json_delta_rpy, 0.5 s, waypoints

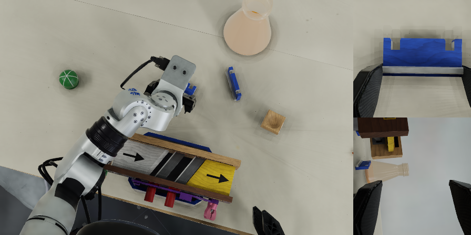R 170 -182 105, 79 59 19, -14 -13 98, 58. L 386 20 23, 51 -12 -85, -25 -97 -1, 65. Camera 102 -44 918, 25 6 -97, 22 -98 0

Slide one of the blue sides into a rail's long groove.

{"right": {"position": {"x": 101.7, "y": -57.5, "z": 44.0}, "rotation": {"roll": 24.1, "pitch": 6.5, "yaw": -28.1}, "grip": 0.29}, "left": {"position": {"x": -16.1, "y": -11.6, "z": 90.8}, "rotation": {"roll": 2.6, "pitch": -31.9, "yaw": -15.4}, "grip": 0.30}}
